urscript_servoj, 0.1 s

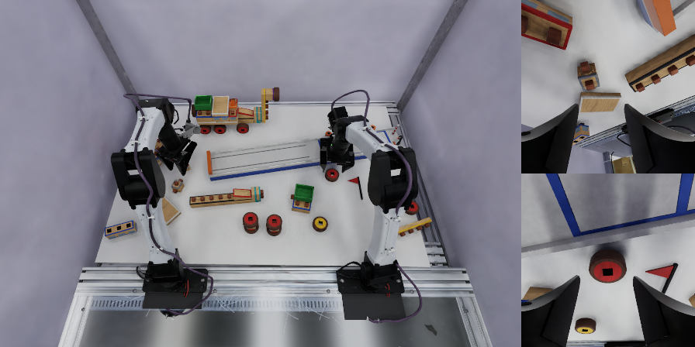R joints 10 118 92 -55 3 13, 394 -233 48, 18 -2 -98, -6 -100 1, 65. L joints 5 122 110 -84 9 33, 358 328 107, -8 -16 -98, -45 -87 18, 56. Camera -173 15 960, 51 2 -86, 1 -100 -2
servoj([0.1803, 2.0672, 1.6091, -0.9539, 0.0595, 0.2289]) # right
rq_move(58) # right
servoj([0.0790, 2.1270, 1.9155, -1.4662, 0.1504, 0.5750]) # left
rq_move(85) # left

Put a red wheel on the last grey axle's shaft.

servoj([0.1763, 2.0672, 1.6139, -0.9677, 0.0538, 0.2243]) # right
rq_move(55) # right
servoj([0.0552, 2.1586, 1.8855, -1.3450, -0.0394, 0.3394]) # left
